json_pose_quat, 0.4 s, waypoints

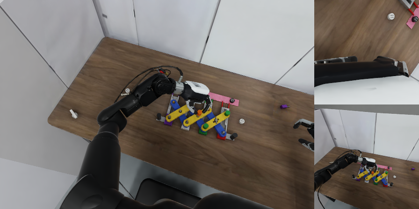R 418 -348 137, 16 31 -94, 79 53 31, 38, tips -47 129 170, -44 183 167, -39 122 101, -55 121 97, -76 122 92. L 419 22 81, -52 -33 -79, 46 -88 7, 18, tips 28 138 174, 26 173 173, 27 120 107, 46 120 106, 67 124 106. Camera 56 99 807, 42 13 -90, 31 -95 0
{"right": {"position": [0.418, -0.348, 0.137], "rotation": [0.000, -0.450, -0.875, -0.179], "gripper": 0.038, "thumb": [-0.047, 0.129, 0.170], "index": [-0.044, 0.183, 0.167], "middle": [-0.039, 0.122, 0.101], "ring": [-0.055, 0.121, 0.097], "little": [-0.076, 0.122, 0.092]}, "left": {"position": [0.419, 0.022, 0.081], "rotation": [0.109, 0.921, 0.215, -0.305], "gripper": 0.018, "thumb": [0.028, 0.138, 0.174], "index": [0.026, 0.173, 0.173], "middle": [0.027, 0.120, 0.107], "ring": [0.046, 0.120, 0.106], "little": [0.067, 0.124, 0.106]}}

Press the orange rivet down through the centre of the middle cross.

{"right": {"position": [0.418, -0.347, 0.137], "gripper": 0.045, "thumb": [-0.047, 0.130, 0.169]}, "left": {"position": [0.420, 0.022, 0.079], "rotation": [0.105, 0.922, 0.215, -0.306], "gripper": 0.000, "thumb": [0.028, 0.137, 0.174], "index": [0.026, 0.172, 0.173]}}
